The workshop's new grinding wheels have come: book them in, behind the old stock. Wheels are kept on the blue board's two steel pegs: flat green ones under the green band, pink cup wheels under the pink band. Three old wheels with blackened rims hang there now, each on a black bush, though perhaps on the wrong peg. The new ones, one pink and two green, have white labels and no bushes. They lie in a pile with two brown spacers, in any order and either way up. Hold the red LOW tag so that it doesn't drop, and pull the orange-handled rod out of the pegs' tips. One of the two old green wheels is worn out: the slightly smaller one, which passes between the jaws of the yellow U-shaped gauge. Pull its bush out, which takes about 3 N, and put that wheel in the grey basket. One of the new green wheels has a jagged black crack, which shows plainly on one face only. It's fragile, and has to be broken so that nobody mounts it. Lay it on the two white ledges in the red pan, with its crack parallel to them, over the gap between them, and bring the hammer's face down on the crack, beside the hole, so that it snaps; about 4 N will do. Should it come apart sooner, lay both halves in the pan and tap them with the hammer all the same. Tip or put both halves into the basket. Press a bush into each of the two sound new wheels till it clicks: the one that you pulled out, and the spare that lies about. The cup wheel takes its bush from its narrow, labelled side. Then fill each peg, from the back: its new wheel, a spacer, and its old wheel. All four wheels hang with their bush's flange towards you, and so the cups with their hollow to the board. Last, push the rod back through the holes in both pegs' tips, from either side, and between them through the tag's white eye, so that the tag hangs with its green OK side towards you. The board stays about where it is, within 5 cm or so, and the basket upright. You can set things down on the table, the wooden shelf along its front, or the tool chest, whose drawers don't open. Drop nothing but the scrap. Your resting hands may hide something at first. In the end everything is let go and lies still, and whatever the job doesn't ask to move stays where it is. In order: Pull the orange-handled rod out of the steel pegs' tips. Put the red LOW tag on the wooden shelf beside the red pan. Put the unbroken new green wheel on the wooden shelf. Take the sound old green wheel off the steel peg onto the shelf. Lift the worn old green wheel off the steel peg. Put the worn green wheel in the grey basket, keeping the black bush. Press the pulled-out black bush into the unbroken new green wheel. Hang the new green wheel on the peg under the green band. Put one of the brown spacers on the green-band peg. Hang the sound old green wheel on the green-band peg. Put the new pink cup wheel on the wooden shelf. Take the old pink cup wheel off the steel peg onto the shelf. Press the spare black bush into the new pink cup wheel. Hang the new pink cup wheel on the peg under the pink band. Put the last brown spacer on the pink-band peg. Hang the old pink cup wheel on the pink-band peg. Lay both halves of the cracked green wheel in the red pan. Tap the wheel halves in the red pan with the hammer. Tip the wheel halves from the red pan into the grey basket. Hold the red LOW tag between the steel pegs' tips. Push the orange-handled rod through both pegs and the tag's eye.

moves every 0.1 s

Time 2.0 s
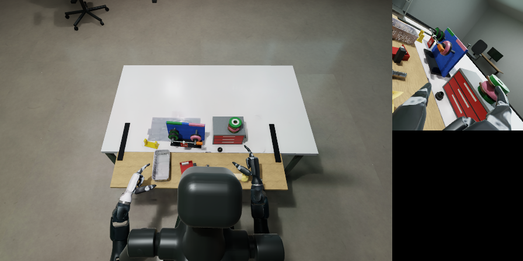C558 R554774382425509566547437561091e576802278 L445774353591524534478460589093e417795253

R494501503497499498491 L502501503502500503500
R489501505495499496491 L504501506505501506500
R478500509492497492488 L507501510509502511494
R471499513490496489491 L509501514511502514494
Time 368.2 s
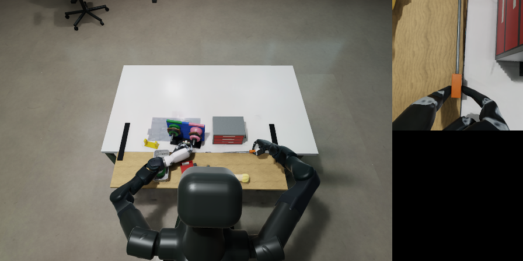C558 R580806405463592492494507600012e611727334 L484793410516510598599501484038e413773325

hold
hold
hold
hold
hold
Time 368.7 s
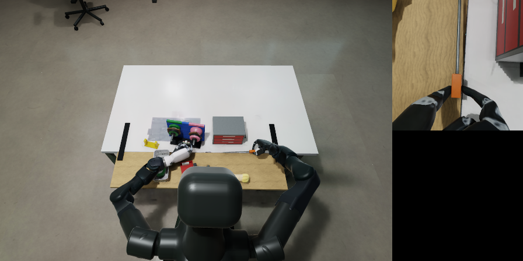C558 R580806405462592491494507600012e611726334 L484793410516510598599501484038e413773325

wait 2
R501495498502500500493
R502490495505500500493
R504479490511501500493
R506470485516501500493
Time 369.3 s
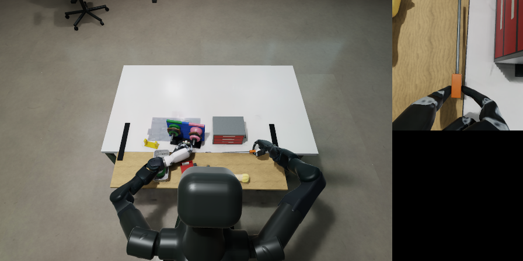C558 R580803403462593498495500600012e614724331 L484793410516510598599501484038e413773325

R508463481518501501493
R510461480519502501493
R511460480520503501493
R509461478519502501493
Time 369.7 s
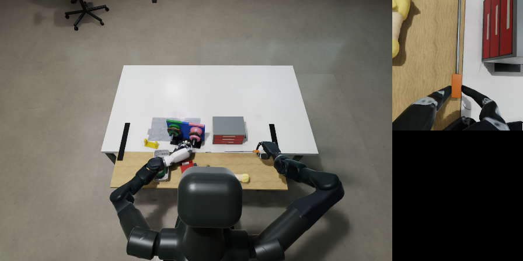C558 R581789396463590523497474597012e625716320 L484793410516510598599501484038e413773325

R508461478519502501493
R509462479519502501493
R508463479519502501493
R508466479519503501493
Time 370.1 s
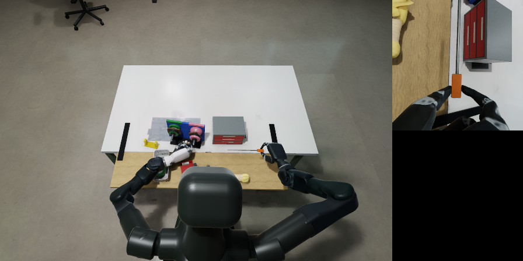C558 R583771388464578551499445584012e632712309 L484793410516510598599501484038e413773325

R503473485518503502493
R499480490517502504493
R491492500517502506493
R484503508516502508493e495542511
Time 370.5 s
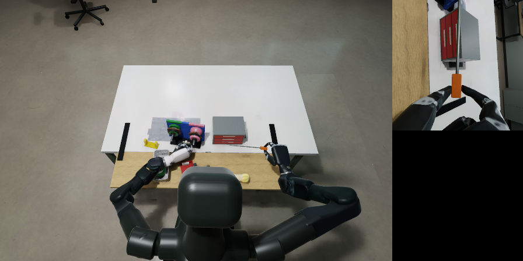C558 R583760387463559572505424565012e633717306 L484793410516510598599501484038e413773325

R475512513515501509493e494566508
R475519513514502511493
R478529510511503511493
R476533510509503510493
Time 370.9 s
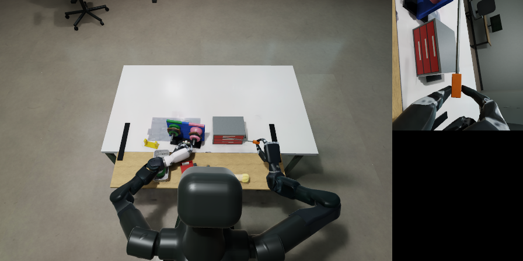C558 R574759395460536584515412544012e629741309 L484793410516510598599501484038e413773325

R470533507507503505493
R465533504505503501493e468560503
R470525501503502501493
R469524500501502499493
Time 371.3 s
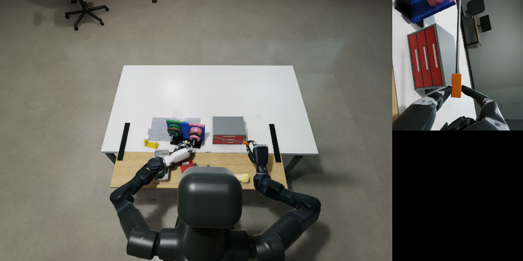C558 R563769398463529588516408537012e619761310 L484793410516510598599501484038e413773325

R466524500501502495493
R464521500501502494493e447585459
R475518499499503497493e453578455
R486531494495508501493
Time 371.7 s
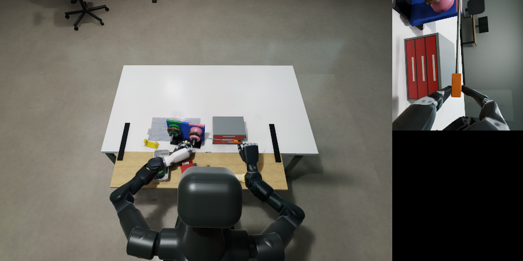C558 R553770400467527591507405530012e607779306 L484793410516510598599501484038e413773325

R483538492494506500493
R478525495497502498493
R482514498500501499493
R485509499501501499493
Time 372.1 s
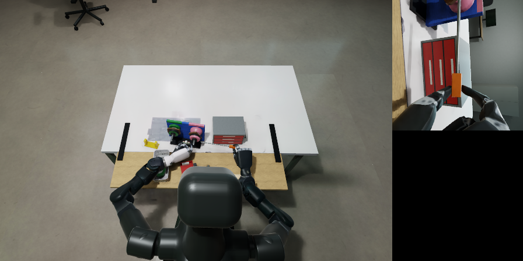C558 R547780399472531591505406534012e597788301 L484793410516510598599501484038e413773325

R489507499e480513492
R491505499500501499493e481513491
R492508498
R491508498
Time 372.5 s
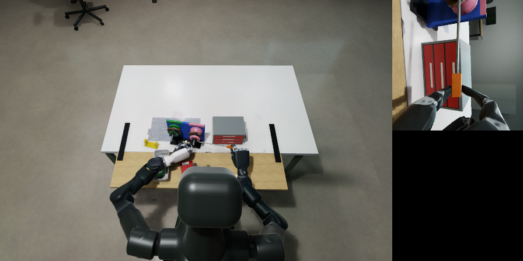C558 R545781400474531591504406533012e591792300 L484793410516510598599501484038e413773325

R492506499500500499493
R491505499501500498493e480511491
R493503498e478513488
R496505498
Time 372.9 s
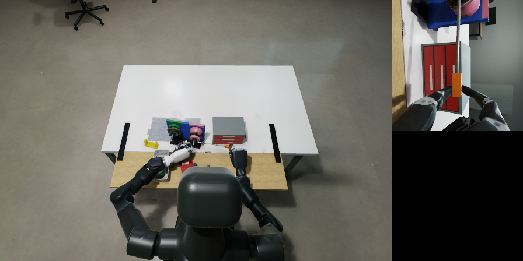C558 R543782400475530592502405532012e586794298 L484793410516510598599501484038e413773325

R497505497
R498502498
hold
hold
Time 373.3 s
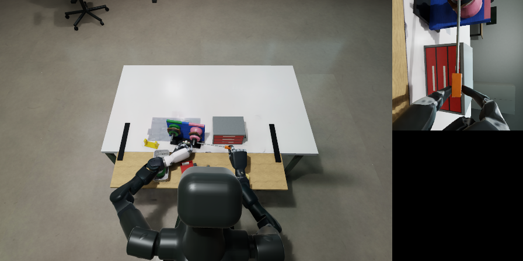C558 R542783400475531592503405533012e585795297 L484793410516510598599501484038e413773325

hold
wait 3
R497500499
R495501497
R495501497e485507492
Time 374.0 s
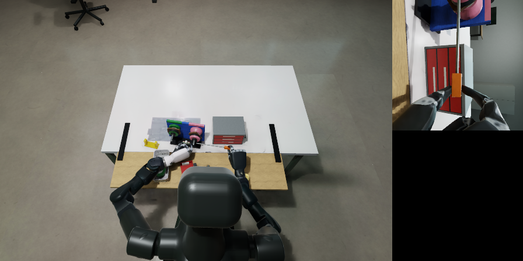C558 R541783399475531592501405532012e584795297 L484793410516510598599501484038e413773325

R497501498e487507492
R499502499
R499502499
hold
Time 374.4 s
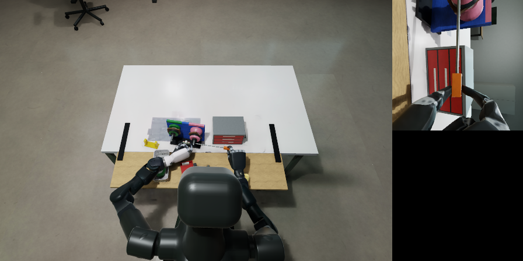C558 R541783399475531592502406533012e581797295 L484793410516510598599501484038e413773325

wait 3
R500499501
R499499502
R499498502501501500493e487504496
R499498502e483506495
R497500501
R493503500
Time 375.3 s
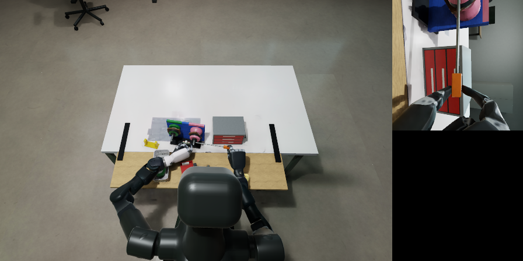C558 R540782400476530592503405531012e577798294 L484793410516510598599501484039e413773325

R493502500
R492501501e483504496
R494500501e482504495
R494501500
